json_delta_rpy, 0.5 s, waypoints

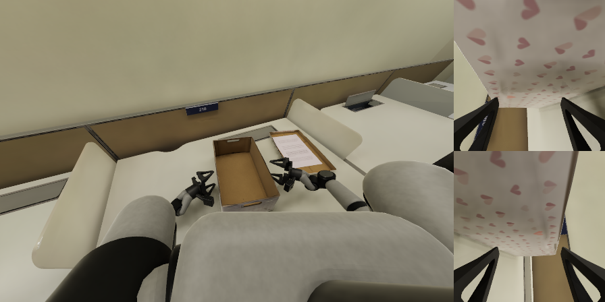R 450 -166 107, 41 90 -16, 24 6 97, 85. L 400 133 91, 68 -72 -14, -23 -4 -97, 84. Base. Camera 63 62 642, 69 0 -72, 0 -100 0

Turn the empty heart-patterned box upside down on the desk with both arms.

{"right": {"position": {"x": -0.1, "y": 6.2, "z": -14.9}, "rotation": {"roll": -0.1, "pitch": 0.0, "yaw": 0.0}, "grip": 0.95}, "left": {"position": {"x": 0.0, "y": 0.0, "z": -0.1}, "rotation": {"roll": 0.1, "pitch": 0.1, "yaw": 0.0}}, "base": {"forward": -0.3, "left": 0.0, "turn_left": 0.0}}
